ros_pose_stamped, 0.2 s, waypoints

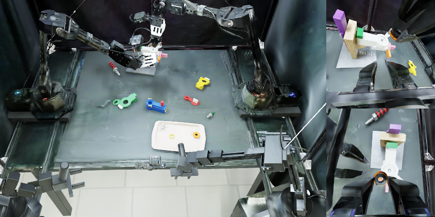R 240 -4 187, 3 24 -97, 99 -12 0, 23. L 193 21 110, 71 -41 -57, -23 -90 37, 22. Camera -883 -16 1017, 65 -2 -76, -2 -100 0
right_pose: {position: {x: 0.2396, y: -0.0039, z: 0.1869}, orientation: {x: -0.744, y: -0.657, z: -0.091, w: 0.083}}
right_gripper: {position: 0.0230}
left_pose: {position: {x: 0.1933, y: 0.0213, z: 0.1099}, orientation: {x: 0.886, y: -0.029, z: 0.408, w: 0.220}}
left_gripper: {position: 0.0217}

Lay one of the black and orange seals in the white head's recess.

right_pose: {position: {x: 0.2561, y: 0.0011, z: 0.1809}, orientation: {x: -0.759, y: -0.637, z: -0.104, w: 0.082}}
right_gripper: {position: 0.0000}
left_pose: {position: {x: 0.1932, y: 0.0213, z: 0.1100}, orientation: {x: 0.886, y: -0.029, z: 0.408, w: 0.220}}
left_gripper: {position: 0.0227}
